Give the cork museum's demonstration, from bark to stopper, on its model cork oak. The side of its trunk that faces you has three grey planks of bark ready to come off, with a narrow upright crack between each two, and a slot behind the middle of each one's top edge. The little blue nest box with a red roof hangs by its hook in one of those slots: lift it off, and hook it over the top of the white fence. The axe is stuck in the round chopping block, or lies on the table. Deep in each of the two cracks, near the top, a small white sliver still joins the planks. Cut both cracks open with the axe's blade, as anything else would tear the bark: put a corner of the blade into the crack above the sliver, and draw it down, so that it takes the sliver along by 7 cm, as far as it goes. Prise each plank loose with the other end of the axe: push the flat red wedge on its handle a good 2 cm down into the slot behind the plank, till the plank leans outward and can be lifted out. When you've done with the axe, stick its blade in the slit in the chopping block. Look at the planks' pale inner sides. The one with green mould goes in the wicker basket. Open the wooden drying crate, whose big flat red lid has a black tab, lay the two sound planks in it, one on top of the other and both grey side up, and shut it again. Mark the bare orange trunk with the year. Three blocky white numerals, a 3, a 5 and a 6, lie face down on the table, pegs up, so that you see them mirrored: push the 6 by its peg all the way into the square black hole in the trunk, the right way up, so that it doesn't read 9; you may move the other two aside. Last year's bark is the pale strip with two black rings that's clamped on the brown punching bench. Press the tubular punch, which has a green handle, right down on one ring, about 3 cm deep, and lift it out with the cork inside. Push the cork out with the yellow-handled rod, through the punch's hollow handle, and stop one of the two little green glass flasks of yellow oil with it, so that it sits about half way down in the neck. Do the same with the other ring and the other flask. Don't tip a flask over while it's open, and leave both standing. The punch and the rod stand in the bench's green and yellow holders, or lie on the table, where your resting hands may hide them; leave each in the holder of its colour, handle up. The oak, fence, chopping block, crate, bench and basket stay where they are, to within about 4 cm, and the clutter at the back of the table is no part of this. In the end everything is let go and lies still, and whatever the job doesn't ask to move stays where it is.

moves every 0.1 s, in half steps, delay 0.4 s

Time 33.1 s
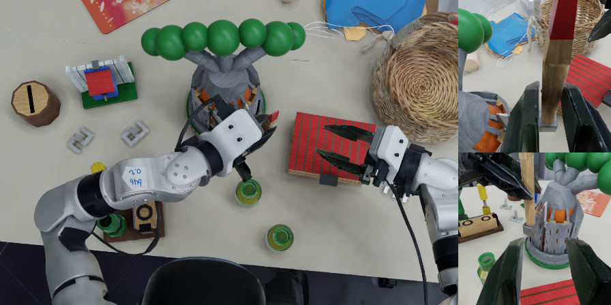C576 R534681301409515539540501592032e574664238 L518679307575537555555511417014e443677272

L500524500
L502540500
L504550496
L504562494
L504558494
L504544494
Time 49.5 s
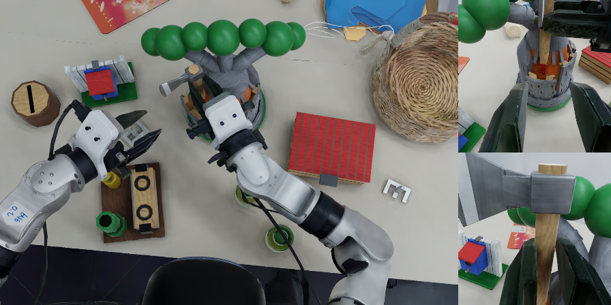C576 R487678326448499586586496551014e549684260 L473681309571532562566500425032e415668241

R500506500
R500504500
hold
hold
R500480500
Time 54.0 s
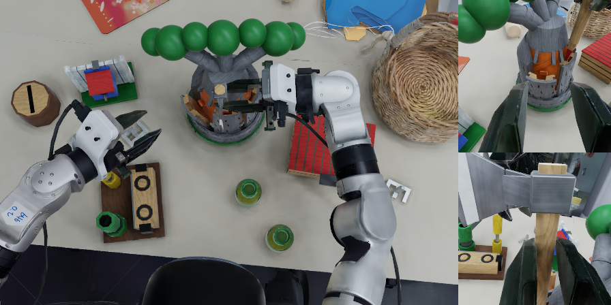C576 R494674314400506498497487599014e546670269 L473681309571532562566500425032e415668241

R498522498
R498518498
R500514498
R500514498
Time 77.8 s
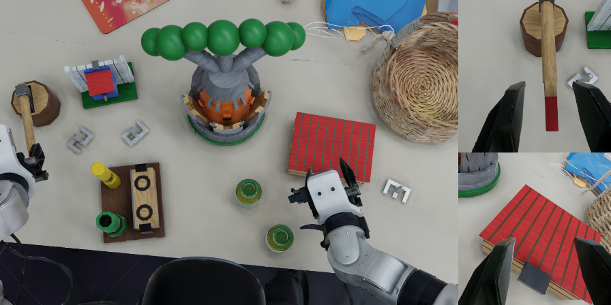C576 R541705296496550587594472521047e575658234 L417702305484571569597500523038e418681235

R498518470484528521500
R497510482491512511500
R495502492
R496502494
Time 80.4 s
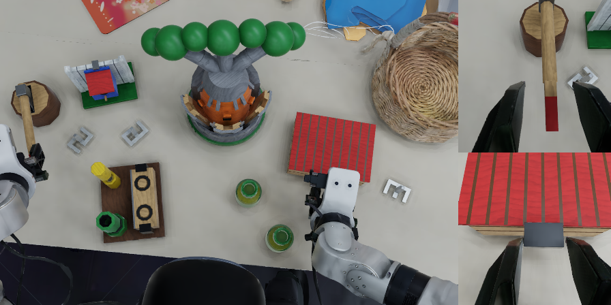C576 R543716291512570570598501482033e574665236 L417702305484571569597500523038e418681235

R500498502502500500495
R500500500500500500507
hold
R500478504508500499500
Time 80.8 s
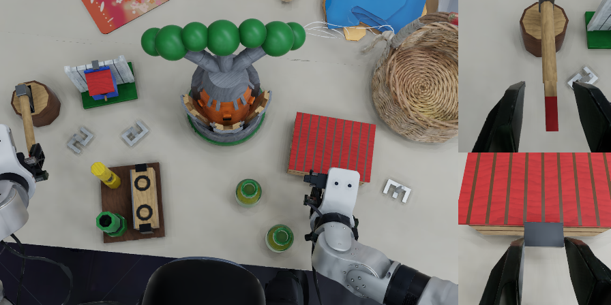C576 R543716291512570571598501482030e574665236 L417702305484571569597500523038e418681235

R501456508514500497500
R501438514520500496500
R503432518520500496500
R504432526520500498500
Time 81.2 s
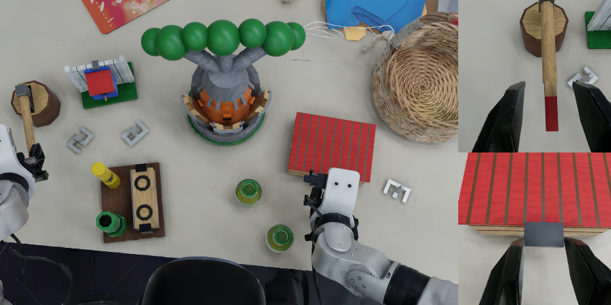C576 R543716291512570571598501482030e574665236 L417702305484571569597500523038e418681235

R504434530520502498500
R505440536520502498500
R507440538522502498500
R509444543522502498500
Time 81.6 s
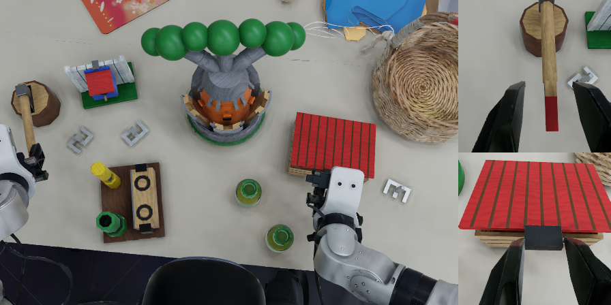C576 R544709292513564576598500483030e575661235 L417702305484571569597500523038e418681235

R510448547522502498500
R512454553516502499500
R510460553508500499500
R510468555
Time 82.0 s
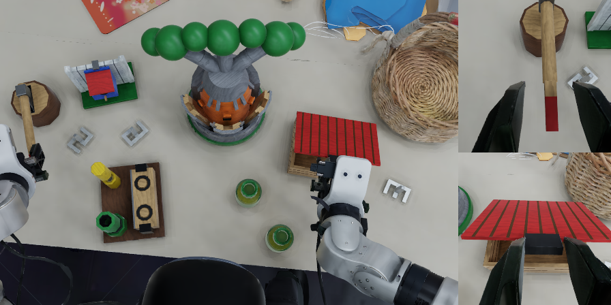C576 R545698298515554583598500482030e575658235 L417702305484571569597500523038e418681235

R510476555
R511482559e492522529
R511488559e490526533
R511494561
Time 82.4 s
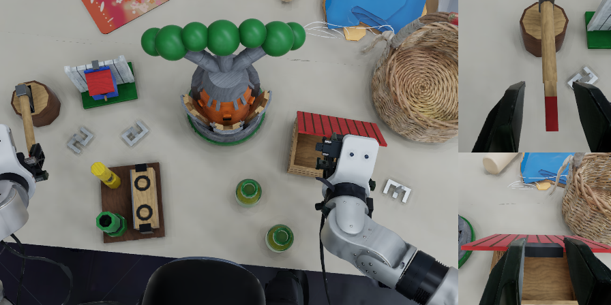C576 R546690307516546587598500482030e574657238 L417702305484571569597500523038e418681235

R512500555
R509502539
R508506531
R506508528
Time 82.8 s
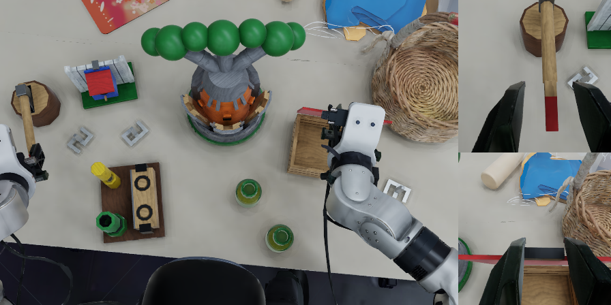C576 R548687317516545588598500482030e573660243 L417702305484571569597500523038e418681235

R504510528e487526519
R504510522e489526515
R503506516
R503506514
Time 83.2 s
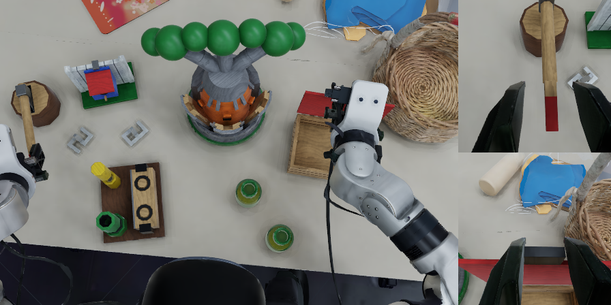C576 R549687324516545588598501482030e571662247 L417702305484571569597500523038e418681235

R503508514
R501508516
R501508514
R501508508e492516507
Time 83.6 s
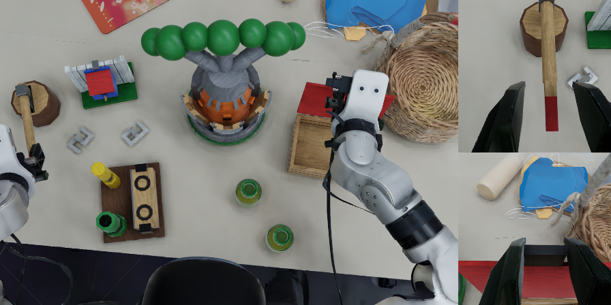C576 R550687328516545588598501482030e569665250 L417702305484571569597500523038e418681235

R500506504e494514504
hold
R500504498
R502504498
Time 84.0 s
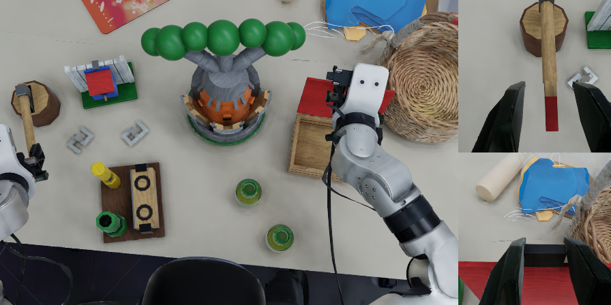C576 R550688331516545588598501482030e568665251 L417702305484571569597500523038e418681235

hold
hold
hold
hold
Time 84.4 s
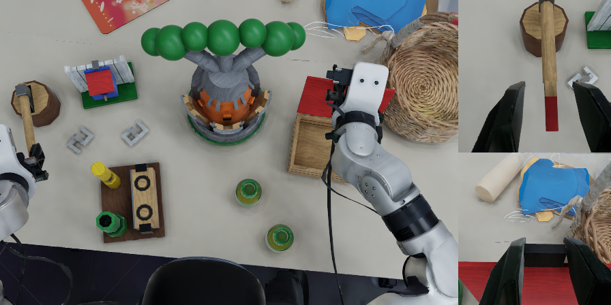C576 R551688331516545588598501482030e568667251 L417702305484571569597500523038e418681235

R500502500500500500520
R500500500500500500520
R500498500500502500513
hold
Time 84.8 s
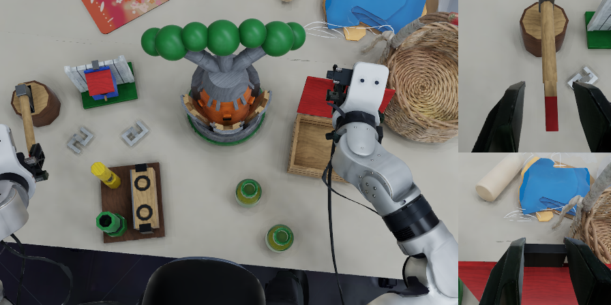C576 R550688331515545588598501483030e568667251 L417702305484571569597500523038e418681235

R501470492
R499440484
R476430476504474500510
R454428475510450501509e520476468
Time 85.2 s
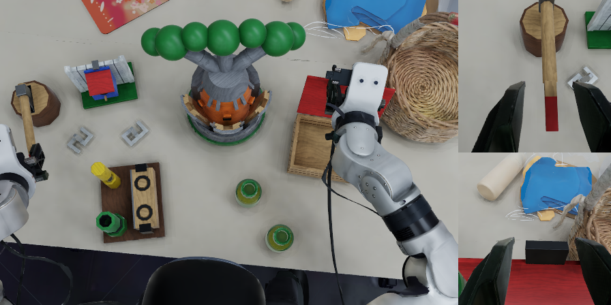C576 R550689331514546588599501483049e568667251 L417702305484571569597500523038e418681235

R419460462510428501505e521490462
R390480454510416501500
R384498453512416501500
R382518453508418503500
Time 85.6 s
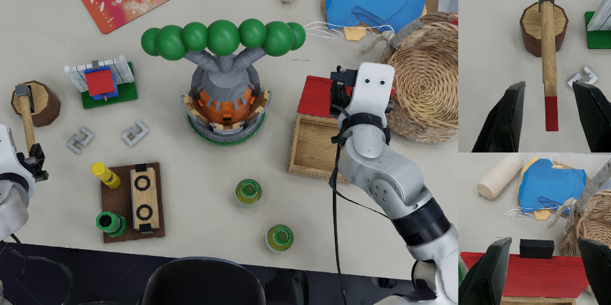C576 R550683327511548587599499489055e570663249 L417702305484571569597500523038e418681235

R392546472504418506500
R401568488498416506500
R439576513498430502500
R474572530500446498500
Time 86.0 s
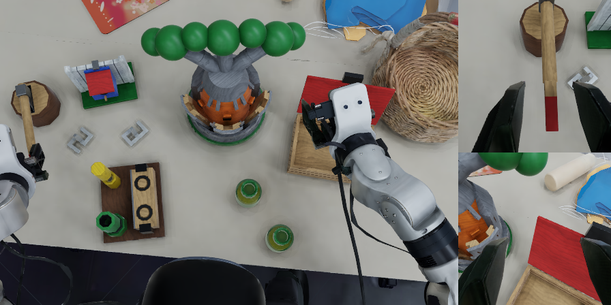C576 R533684319469547582594501535058e572663244 L417702305484571569597500523038e418681235

R494542525502470498500
R501516512504486496500
R500494504506494498500
R494486502506494500500
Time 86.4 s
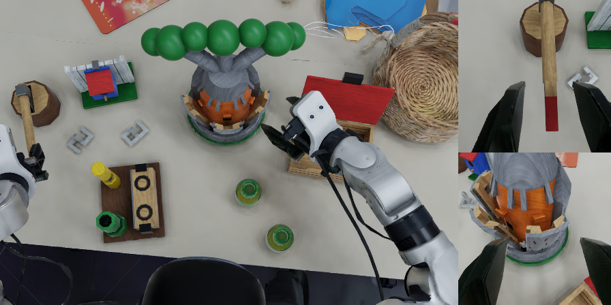C576 R518696317433546558569508572058e569670249 L417702305484571569597500523038e418681235

R494484504506496502500
R490482503506496502500
R494486502506498502500
R496490502
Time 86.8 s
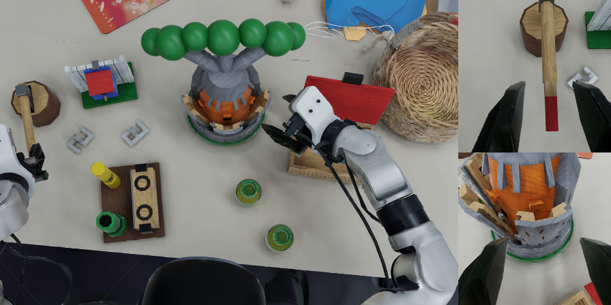C576 R519702319430548552563507577058e566672252 L417702305484571569597500523038e418681235

R498494502
hold
hold
hold
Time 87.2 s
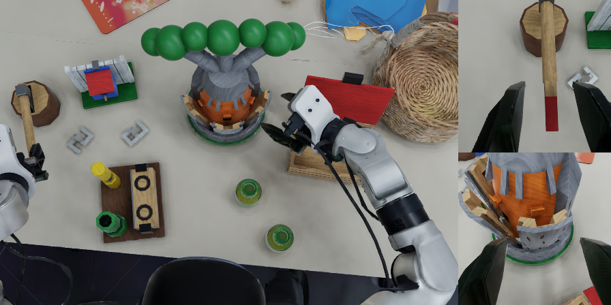C576 R518700319429547552561506579058e566672252 L417702305484571569597500523038e418681235

R491504509
R483510515500498500500
R478518522
R480526522
R485520511
R494512504
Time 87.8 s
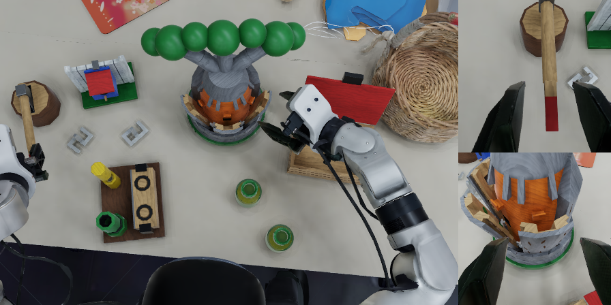C576 R516700320428545552561506579058e565672253 L417702305484571569597500523038e418681235

R500506500498498498478
R500506500498498500478
R498506498498498500487
R498506498500500500488
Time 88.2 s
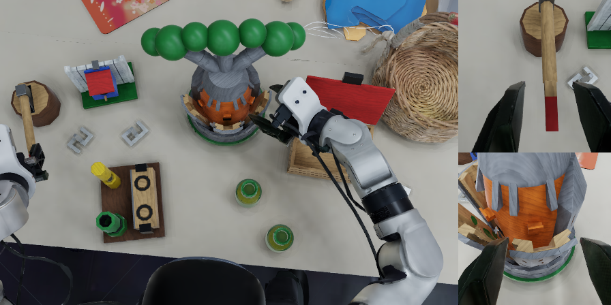C576 R513702323428545552561506579058e562674256 L417702305484571569597500523038e418681235

R498506498498500500489
R498504498498500500489
R502482496
R508460493
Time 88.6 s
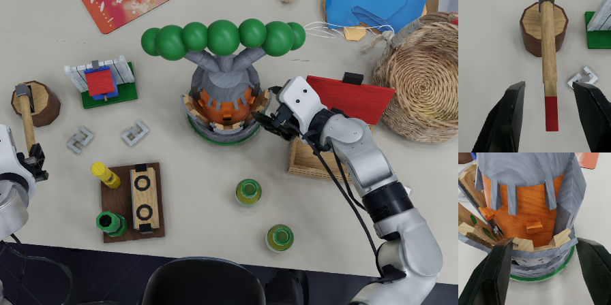C576 R513702323428546552560506580048e561673257 L417702305484571569597500523038e418681235

R530442468491486483490
R550432448485474467490
R579444436476468450490
R593466437472468442490
R615506451471476434490
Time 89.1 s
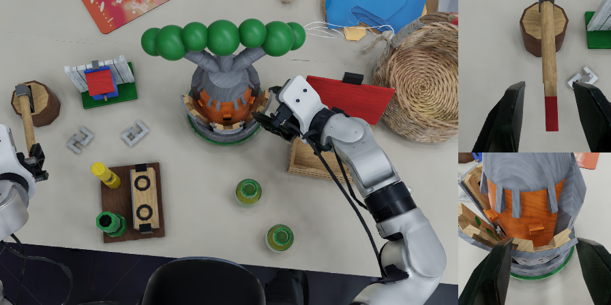C576 R514699322428548550560505580048e563670256 L417702305484571569597500523038e418681235

R625538462473482430490
R614560473477488436490
R599560484482490443490
R562540493489496467490
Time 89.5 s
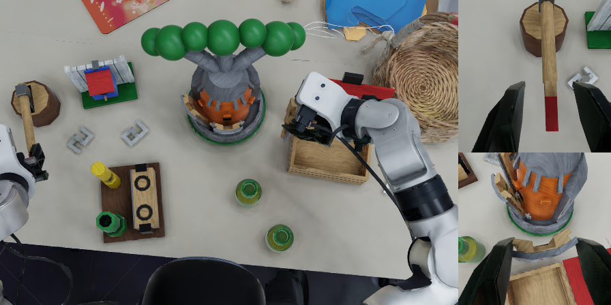C576 R526688313437572530542499591048e566657256 L417702305484571569597500523038e418681235

R532516498495498484490
R514500501
R508498501
R506496504
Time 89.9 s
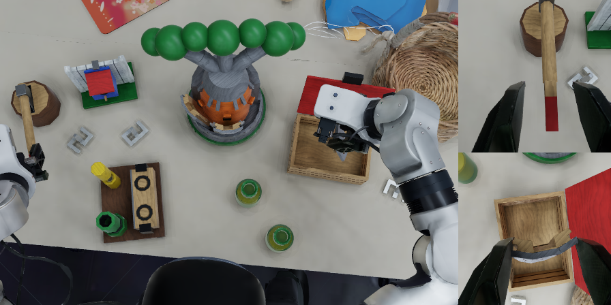C576 R543697308465592515533497594048e565653256 L417702305484571569597500523038e418681235

R506496502
R504496502
R502496502
R502496502
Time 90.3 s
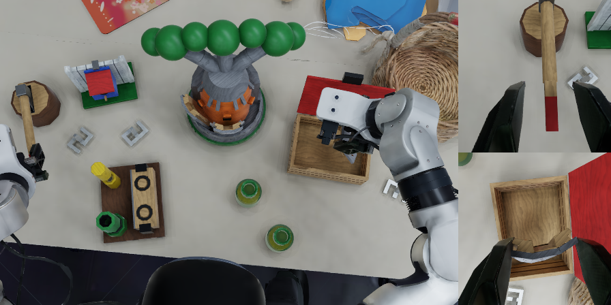C576 R545699308468594513531497595048e565653257 L417702305484571569597500523038e418681235

hold
hold
hold
R502524502502506494490
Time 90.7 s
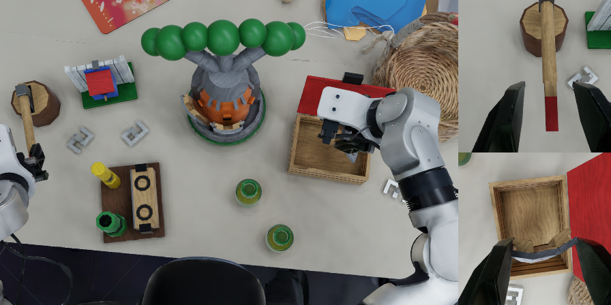C576 R546698308468594514532497595048e565653257 L417702305484571569597500523038e418681235

R504546504499510488490
R500558502499510488490
R494556500497506490490
R482544501500504494490
R470536504
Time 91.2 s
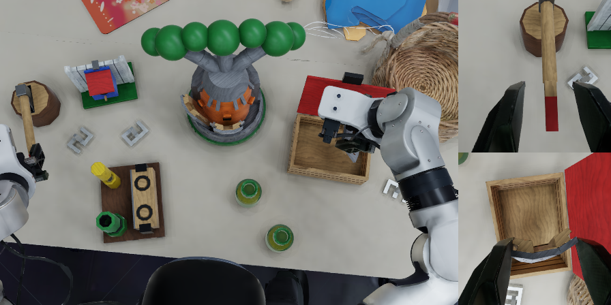C576 R546700309470594515534496594048e565654257 L417702305484571569597500523038e418681235

R466534503
R464540503
R470546498
R476550496
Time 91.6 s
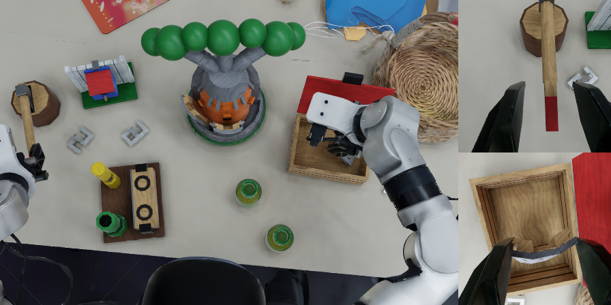C576 R545707309475596515537495593048e564656258 L417702305484571569597500523038e418681235

R483552491
R491556491494502502490
R499550490
R499542490
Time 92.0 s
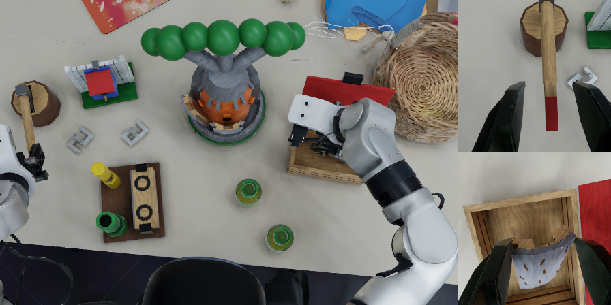C576 R538713311476596518535492593048e561660261 L417702305484571569597500523038e418681235

R501534492
R501532492
R501524492
R501516492
